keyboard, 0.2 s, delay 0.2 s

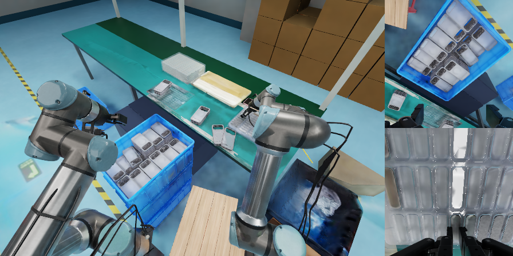R 340 907 895, -33 90 27, -67 -2 -75, 13. L -328 544 499, 2 87 49, -100 0 4, 88. Camera 960, -1 76 65, 100 1 0

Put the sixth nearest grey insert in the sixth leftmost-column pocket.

R> x13
